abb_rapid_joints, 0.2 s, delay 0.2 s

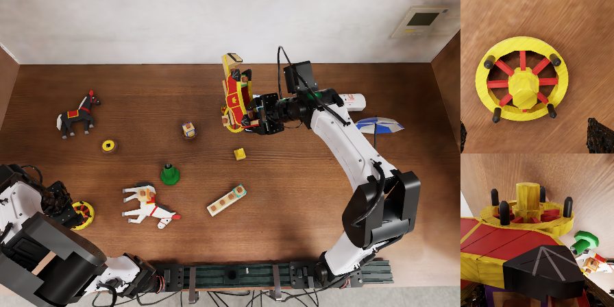R joints 14 104 88 -44 -39 91, 405 -39 192, 22 70 -68, -85 -20 -49, 47. L joints 50 92 58 -51 1 -76, 184 468 67, 7 5 -100, 80 59 9, 83. Camera 14 29 860, 39 -2 -92, -2 -100 1
T_ROB_R: MoveAbsJ [13.8,104.3,88.0,-44.1,-38.6,90.7], vmax, fine, tool0;
T_ROB_R: g_MoveTo 47.2;
T_ROB_L: MoveAbsJ [50.1,91.8,58.1,-51.1,1.2,-76.2], vmax, fine, tool0;
T_ROB_L: g_MoveTo 82.8;

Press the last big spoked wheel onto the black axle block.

T_ROB_R: MoveAbsJ [13.8,104.2,87.0,-43.9,-32.6,91.1], vmax, fine, tool0;
T_ROB_R: g_MoveTo 1.3;
T_ROB_L: MoveAbsJ [50.5,91.2,58.0,-50.7,0.1,-76.2], vmax, fine, tool0;
T_ROB_L: g_MoveTo 81.7;
